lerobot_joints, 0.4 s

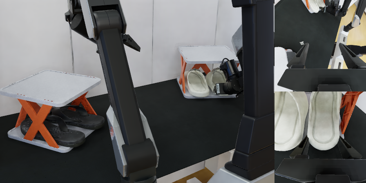R joints 7 131 -22 -85 -33 18, 402 -366 29, 75 -43 -51, -49 -87 1, 78. L joints -8 111 -112 69 -51 44, 355 150 290, 1 -80 -59, -84 -32 43, 93. Camera -490 621 553, 79 -48 -38, -52 -85 -1
{"right_j1.pos": 7.1, "right_j2.pos": 130.8, "right_j3.pos": -21.6, "right_j4.pos": -84.9, "right_j5.pos": -32.7, "right_j6.pos": 18.0, "right_grip.pos": 82, "left_j1.pos": -8.2, "left_j2.pos": 111.2, "left_j3.pos": -111.9, "left_j4.pos": 69.0, "left_j5.pos": -51.3, "left_j6.pos": 44.2, "left_grip.pos": 99}

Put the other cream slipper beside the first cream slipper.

{"right_j1.pos": 7.1, "right_j2.pos": 131.1, "right_j3.pos": -21.5, "right_j4.pos": -85.1, "right_j5.pos": -32.2, "right_j6.pos": 17.6, "right_grip.pos": 100, "left_j1.pos": -8.2, "left_j2.pos": 111.2, "left_j3.pos": -111.9, "left_j4.pos": 69.0, "left_j5.pos": -51.3, "left_j6.pos": 44.2, "left_grip.pos": 100}
